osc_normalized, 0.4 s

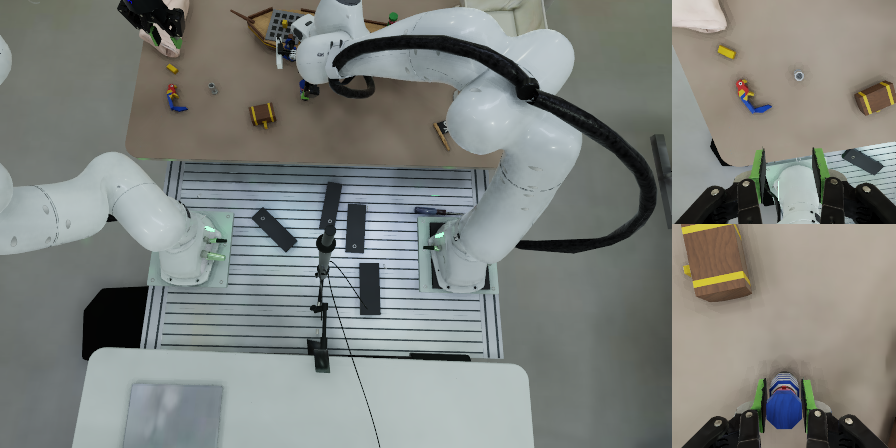R 409 72 39, -3 34 -94, 100 10 0, 34. L 388 381 252, 0 0 -100, -18 -98 0, 45. Camera -240 -26 1003, 25 0 -97, 3 -100 1

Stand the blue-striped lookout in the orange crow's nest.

[0.003, 0.001, 0.056, 0.000, 0.000, 0.000, 0.99, 0.000, 0.000, 0.000, 0.000, 0.000, 0.000, -0.04]
